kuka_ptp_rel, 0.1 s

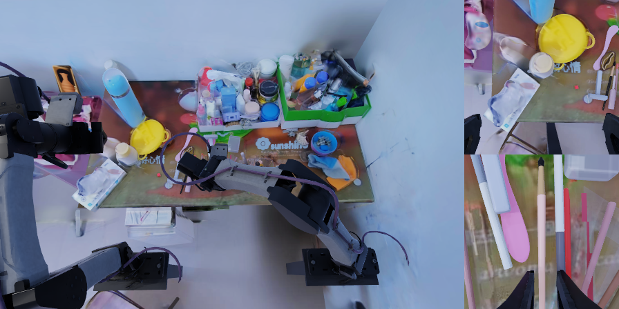R joints 60 130 91 -40 27 63, 298 50 20, 48 -8 -88, -11 -99 3, 16. L joints 13 74 90 -78 5 11, 276 361 309, 46 2 -89, 2 -100 -1, 90. Camera -23 13 854, 42 -1 -91, -2 -100 0

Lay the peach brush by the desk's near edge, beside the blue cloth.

R: PTP_REL {A1 0.03, A2 0.21, A3 -0.07, A4 0.31, A5 0.01, A6 0.03}
R: GRIP(15.1)
